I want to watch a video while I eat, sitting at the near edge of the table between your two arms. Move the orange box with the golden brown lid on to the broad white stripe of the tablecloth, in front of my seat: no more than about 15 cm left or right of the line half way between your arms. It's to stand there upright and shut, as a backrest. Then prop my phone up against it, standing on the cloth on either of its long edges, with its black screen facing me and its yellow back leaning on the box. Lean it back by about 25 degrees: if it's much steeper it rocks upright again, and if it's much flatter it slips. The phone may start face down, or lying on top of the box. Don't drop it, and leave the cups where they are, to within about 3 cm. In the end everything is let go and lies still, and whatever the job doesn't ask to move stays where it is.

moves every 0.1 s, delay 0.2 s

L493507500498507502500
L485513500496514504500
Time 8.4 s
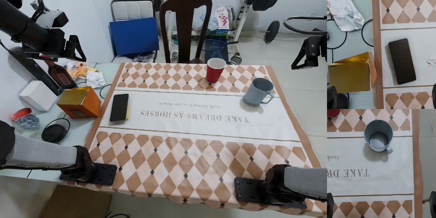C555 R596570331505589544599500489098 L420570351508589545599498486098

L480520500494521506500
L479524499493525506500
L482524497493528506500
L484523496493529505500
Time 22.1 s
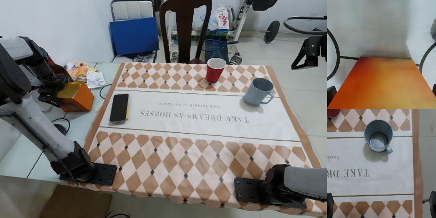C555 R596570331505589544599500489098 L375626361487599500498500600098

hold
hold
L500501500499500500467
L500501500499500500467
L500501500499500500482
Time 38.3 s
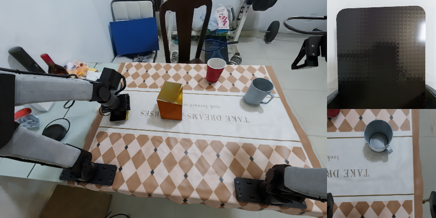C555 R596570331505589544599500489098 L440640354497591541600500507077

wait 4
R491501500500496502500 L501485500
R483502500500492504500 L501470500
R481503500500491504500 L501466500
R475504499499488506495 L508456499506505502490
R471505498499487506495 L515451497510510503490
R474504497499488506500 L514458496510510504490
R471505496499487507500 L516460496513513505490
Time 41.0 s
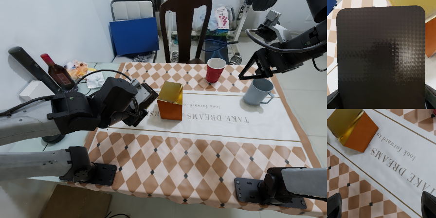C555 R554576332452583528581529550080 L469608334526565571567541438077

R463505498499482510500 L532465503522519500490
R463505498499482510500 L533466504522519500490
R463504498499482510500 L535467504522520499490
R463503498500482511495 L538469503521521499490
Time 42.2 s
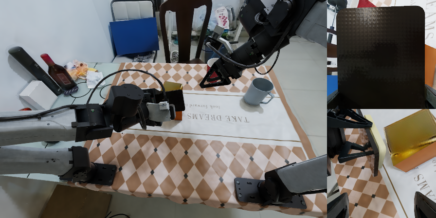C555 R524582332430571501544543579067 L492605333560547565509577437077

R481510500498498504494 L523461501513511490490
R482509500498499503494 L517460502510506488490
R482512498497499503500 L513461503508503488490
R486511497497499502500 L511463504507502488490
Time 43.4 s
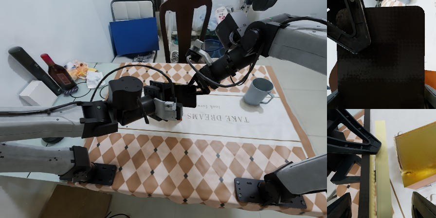C555 R512590332426568499539544581062 L502596334573533560503586449077

R497507499 L499503499
R497506498 L499503499
R498506498 L499503499
R498506497 L499503499
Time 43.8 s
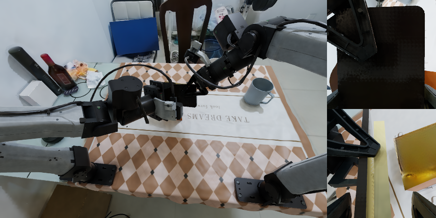C555 R511591332426567499539544581062 L502595334573532560504586449077

R498506497 L499503499
R498504497 L499503499
R499502499 L499504499
L499503500
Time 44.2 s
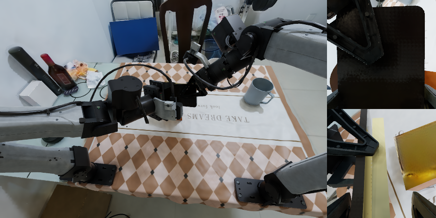C555 R511592332427568497539545580062 L502595334573532560504586449077

L500503500
hold
hold
hold
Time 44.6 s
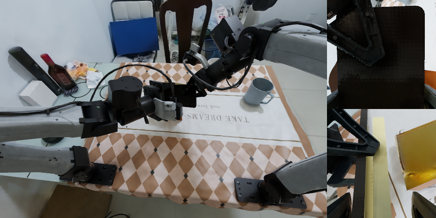C555 R510592332427568497539546580062 L502596334573533560503586449077

R500499500500500500460
R500500500500500500460
R500500500500500500465
R503501503501501499485
R502501503501501499486
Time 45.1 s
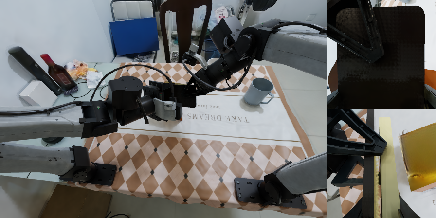C555 R509592331426567495537547580024 L501596334573533560503586448077

R502501502501501499486
R502501502
R502501502
R502501502
R502501502
R502500502
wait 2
L500500500500500500522
L500500500500500500522
L499500500500500500517
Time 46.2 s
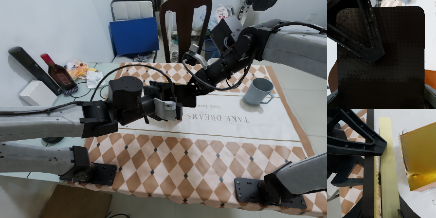C555 R510592331426568496538546580023 L502596334573533560503586448079

R495494497499498504490 L498506499
R493493495499497505490 L497508499499500504500
R493492495499497505490 L497508499499500504500
R493493495499497505490 L485504491498500504500
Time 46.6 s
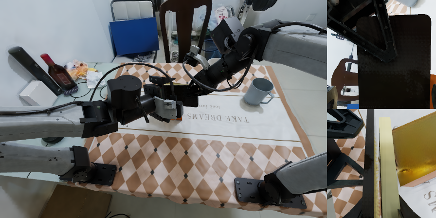C555 R512594333430571499542543580023 L502594335574530560506586450097

R495493496499497504490 L474499482498500503500
R496495498500498503490 L464494475498500502500
R498507489501496505490 L458505483491502501500
R500519481503494506490 L456520494484504503500
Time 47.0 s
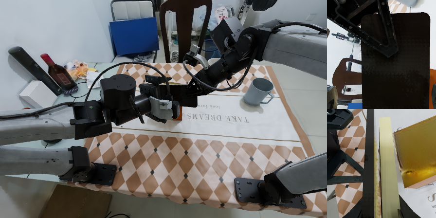C555 R511593332428569497540545580023 L498590332575528560507587450097

R502524478503494506490 L462531501481504504500
R503524478507492508490 L468536500478508503500
R500520483511491512490 L472536496476512501500
R500517487511491512490 L476532497478512500500
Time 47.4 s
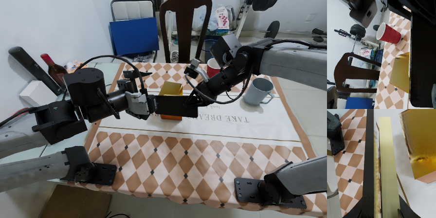C555 R512602326426567491536550579023 L484587333576529559511583445097

R500521495511490512490 L477528493477514497500
R501524503512490513490 L478523491478517496500
R502524506511491512490 L480518492480515495500
R503532509508491510490 L481514492480516494500
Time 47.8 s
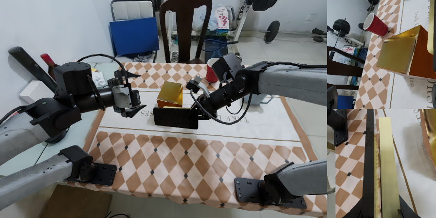C555 R512611320421560488525550583023 L473593337578537550510571431097

R503534512508490510490 L481510491481517492500
R503529512508491510490 L481507492483515492500
R503518506507493507490 L480507492482515491500
R501505499506495505490 L481508489482515491500
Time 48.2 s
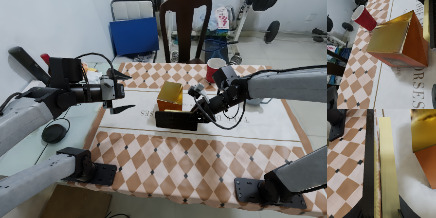C555 R514622324417554485515548587023 L463598341582543538508557418097

R499497497505496504490 L480504490484513491500
R500498496502497503490 L490503485488511492500
R501499495501498502490 L494502482489508492500
R501499495 L495500484489505493500
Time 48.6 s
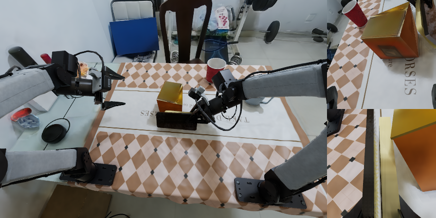C555 R514625326416551485510543590023 L455601345586545524503544410097

R501500495 L492499490488502494500
R501500496 L493500491488501494500
R501499498 L494499490488500494500
L495499490488500494500
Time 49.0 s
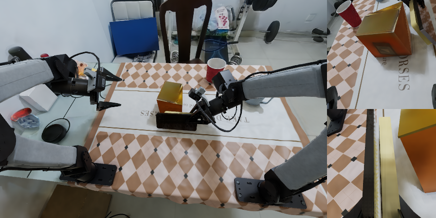C555 R514625325415550484508543590023 L452602345588545519500539408097

L496499492489499494500
L496499493489499495500
L497499492489499495500
L499498492490500495500
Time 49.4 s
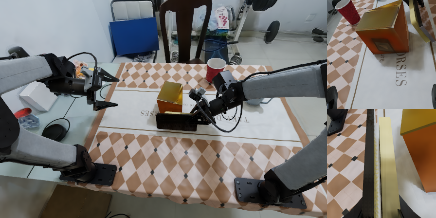C555 R514625324415550483508543590023 L449602345588545517501534406097

L501499491491500495500
L502499490492500495500
L502499490492499495500
L502499491492499495500
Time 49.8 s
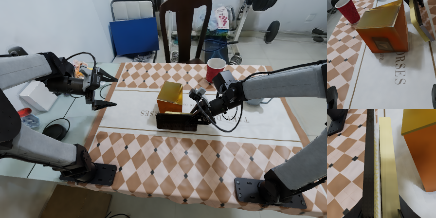C555 R514625324415550483508543590023 L448602345588545516501533405097

L503499492492499496500
L503499493494500496500
L503499495496500497500
L502499497497500498500
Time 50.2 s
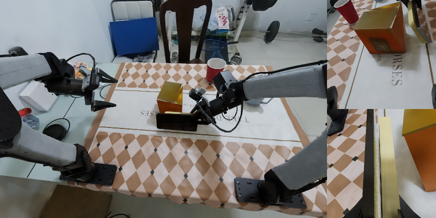C555 R514625324415550483508543590023 L448602344589544515502529404097

hold
hold
hold
hold
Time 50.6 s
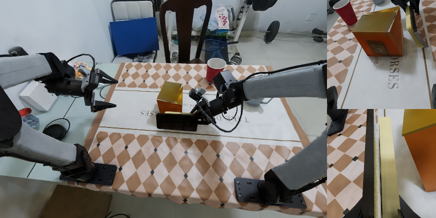C555 R514625324415550483508543590023 L448602343590542514502526403097

R501506503500501501490
R501510505501502501490
R501513506501503501490
R500512505
R500512506
R500513507
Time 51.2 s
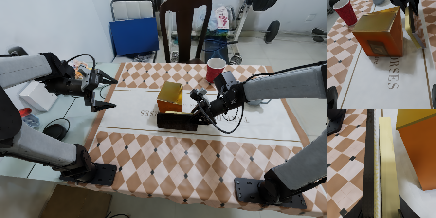C555 R515626325414550486509542591023 L448602343590542513503526403097

R500515507499501500490
R500513505
R499512506
R499512506
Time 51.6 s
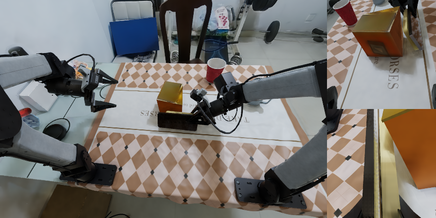C555 R515628326414549487510541591023 L448602343590542513503526403097

R499511505
R499509505
R499506504
R499506504
